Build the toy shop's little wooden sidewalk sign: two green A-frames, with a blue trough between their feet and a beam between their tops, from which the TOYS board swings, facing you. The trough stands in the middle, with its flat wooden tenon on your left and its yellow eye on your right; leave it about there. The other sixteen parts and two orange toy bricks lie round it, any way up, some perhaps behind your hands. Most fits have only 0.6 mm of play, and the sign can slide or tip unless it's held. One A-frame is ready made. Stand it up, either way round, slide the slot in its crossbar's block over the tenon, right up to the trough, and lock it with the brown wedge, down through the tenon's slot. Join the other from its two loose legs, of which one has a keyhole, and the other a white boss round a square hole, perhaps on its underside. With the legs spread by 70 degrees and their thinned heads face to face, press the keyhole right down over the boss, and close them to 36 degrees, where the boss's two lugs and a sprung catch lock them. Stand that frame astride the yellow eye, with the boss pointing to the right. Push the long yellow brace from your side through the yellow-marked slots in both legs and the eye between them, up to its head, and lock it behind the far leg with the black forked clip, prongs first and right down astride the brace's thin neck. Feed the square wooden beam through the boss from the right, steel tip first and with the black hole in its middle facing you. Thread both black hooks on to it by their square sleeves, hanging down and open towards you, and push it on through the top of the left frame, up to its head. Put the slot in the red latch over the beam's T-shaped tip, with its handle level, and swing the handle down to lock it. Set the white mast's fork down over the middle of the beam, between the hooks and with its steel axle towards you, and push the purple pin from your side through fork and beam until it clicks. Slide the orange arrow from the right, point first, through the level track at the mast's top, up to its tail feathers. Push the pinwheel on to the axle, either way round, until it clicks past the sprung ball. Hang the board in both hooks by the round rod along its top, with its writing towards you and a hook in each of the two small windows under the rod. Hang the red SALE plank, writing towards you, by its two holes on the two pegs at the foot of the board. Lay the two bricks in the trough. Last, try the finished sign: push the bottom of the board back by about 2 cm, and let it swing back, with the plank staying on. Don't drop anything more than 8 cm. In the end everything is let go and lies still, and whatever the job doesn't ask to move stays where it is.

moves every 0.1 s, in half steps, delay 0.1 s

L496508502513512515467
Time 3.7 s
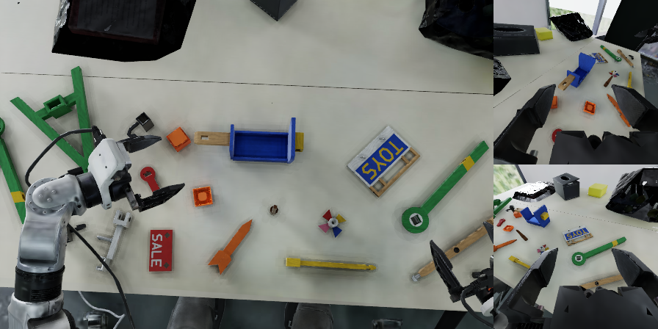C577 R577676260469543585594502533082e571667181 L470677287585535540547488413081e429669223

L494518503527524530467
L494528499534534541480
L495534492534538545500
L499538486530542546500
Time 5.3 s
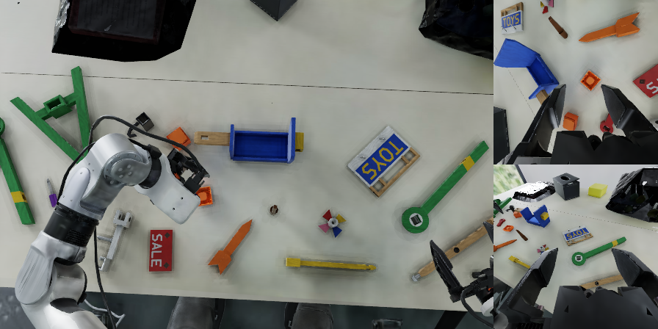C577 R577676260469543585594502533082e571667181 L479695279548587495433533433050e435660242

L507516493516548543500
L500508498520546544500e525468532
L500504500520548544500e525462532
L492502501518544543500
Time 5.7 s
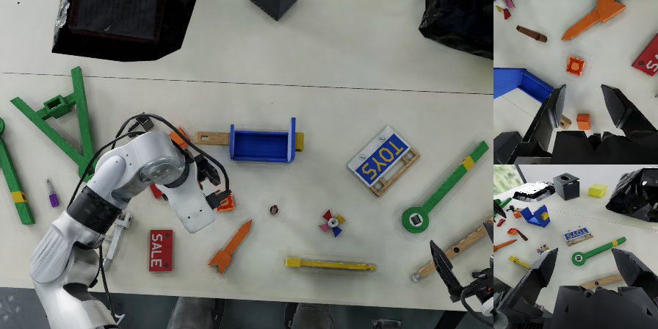C577 R577676260469543585594502533082e571667181 L481696279524597495411519459050e440656247

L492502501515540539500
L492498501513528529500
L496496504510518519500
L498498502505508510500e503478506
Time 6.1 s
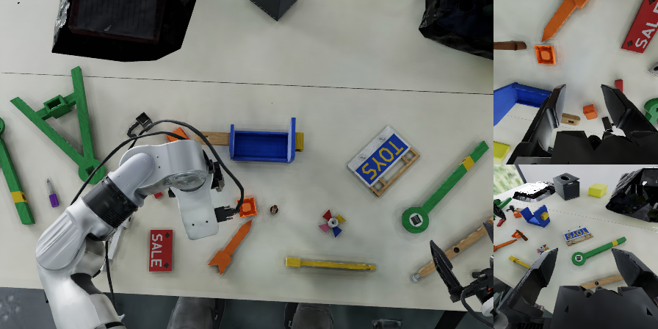C577 R577676260469543585594502533082e571667181 L481697279503600500402503480050e443652251

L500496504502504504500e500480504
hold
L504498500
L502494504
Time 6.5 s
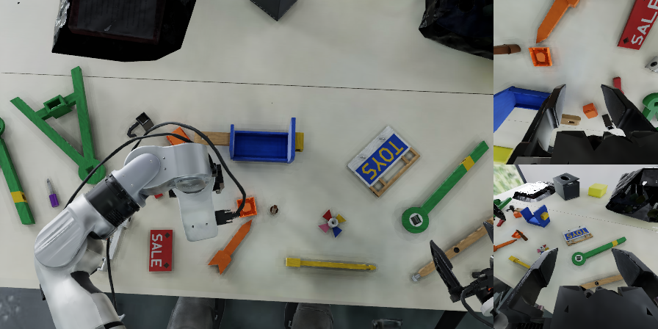C577 R577676260469543585594502533082e571667181 L480697279499600501401499484050e444650252

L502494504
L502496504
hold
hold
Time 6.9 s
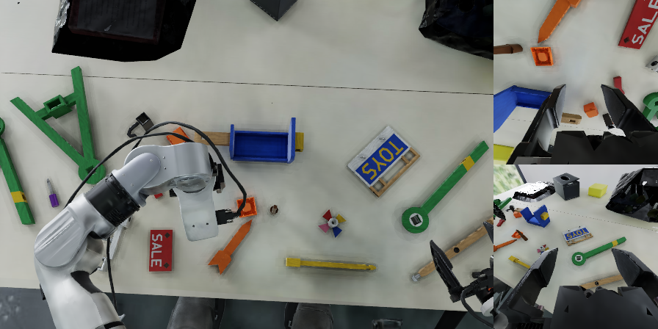C577 R577676260469543585594502533082e571667181 L480696279500600502401500484050e444650252

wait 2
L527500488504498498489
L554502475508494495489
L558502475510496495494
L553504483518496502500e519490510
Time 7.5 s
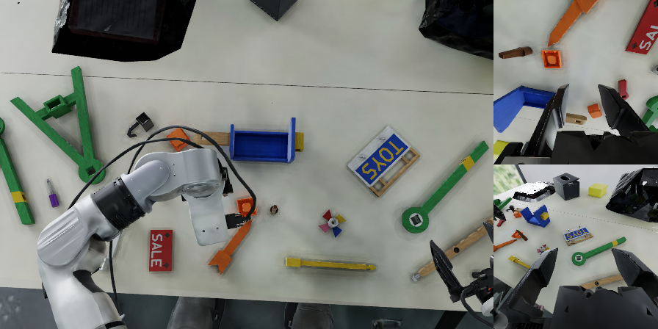C577 R577676260469543585594502533082e571667181 L486696277502600504402502482041e445650252

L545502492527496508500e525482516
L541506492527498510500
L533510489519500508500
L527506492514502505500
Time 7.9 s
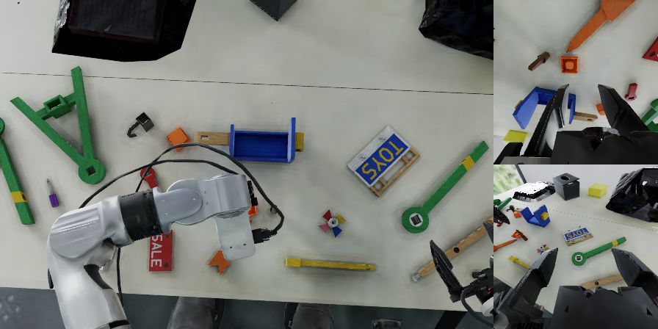C577 R577676260469543585594502533082e571667181 L494696275499599516402502480041e449648254

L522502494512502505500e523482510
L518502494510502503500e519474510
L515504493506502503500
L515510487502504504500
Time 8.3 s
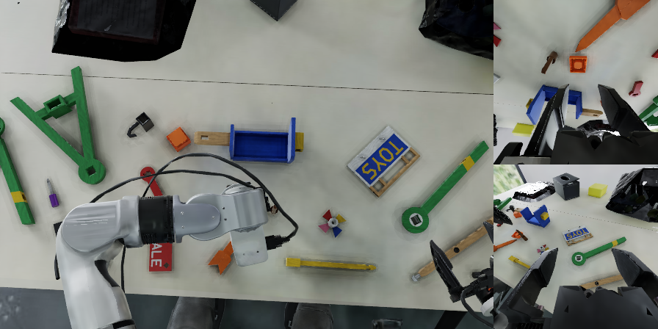C577 R577676260469543585594502533082e571667181 L498696274496597524402501481041e453646256

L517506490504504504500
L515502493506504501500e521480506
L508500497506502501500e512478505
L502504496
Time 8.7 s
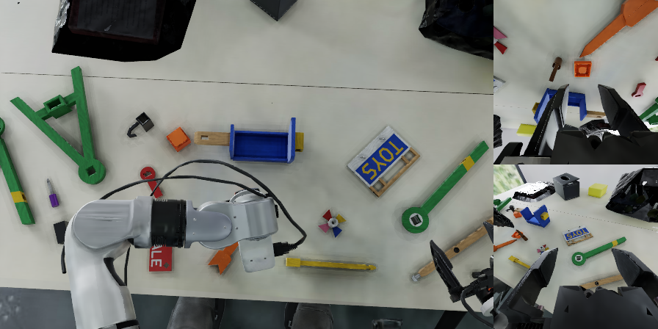C577 R577676260469543585594502533082e571667181 L500696273496596527401500483041e456645257

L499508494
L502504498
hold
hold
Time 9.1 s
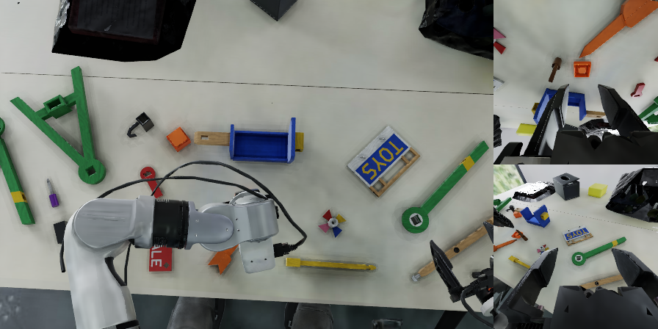C577 R577676260469543585594502533082e571667181 L500697273495596527402500483041e456643257

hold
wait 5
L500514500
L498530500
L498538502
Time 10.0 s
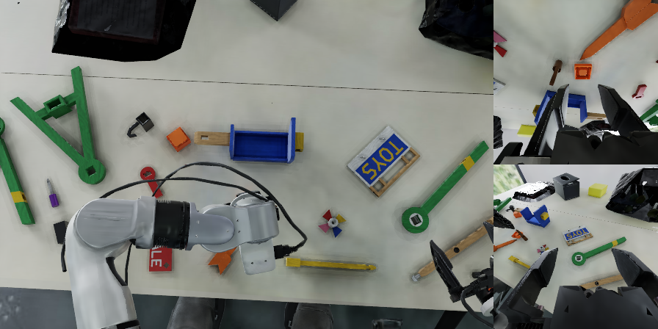C577 R577676260469543585594502533082e571667181 L500698272495596526401500484041e456644257

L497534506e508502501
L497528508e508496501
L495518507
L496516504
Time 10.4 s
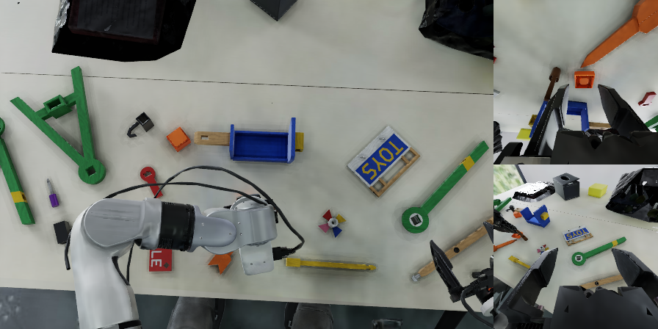C577 R577676260469543585594502533082e571667181 L500704272496596527401500485041e457645257

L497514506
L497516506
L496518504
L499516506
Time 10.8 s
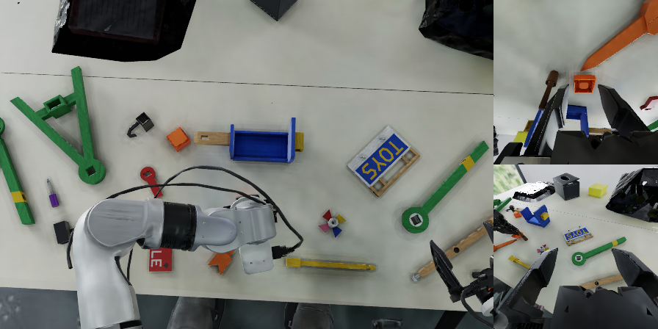C577 R577676260469543585594502533082e571667181 L500707273496596526401500484041e458646257

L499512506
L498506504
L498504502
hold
